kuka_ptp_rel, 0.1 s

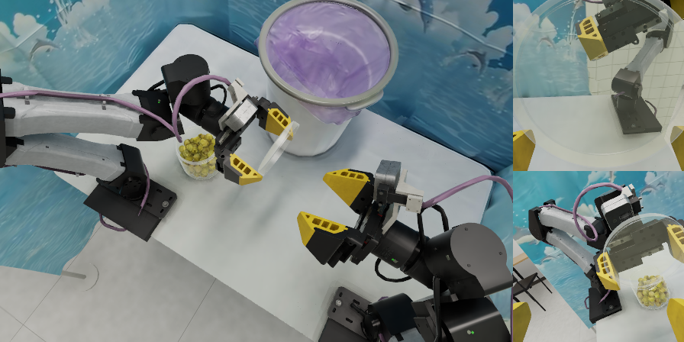R joints 46 24 31 -8 -40 25, 75 -82 324, 8 100 -2, 90 -8 -43, 94. L joints -40 59 25 30 56 0, 131 21 263, -10 -99 -3, -99 10 4, 93. Camera -99 -69 758, 35 18 -92, 49 -87 1

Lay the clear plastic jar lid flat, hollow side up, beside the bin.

R: GRIP(94.4)
L: PTP_REL {A1 -0.49, A2 0.93, A3 -0.60, A4 2.61, A5 -0.86, A6 -1.09}
L: GRIP(88.7)
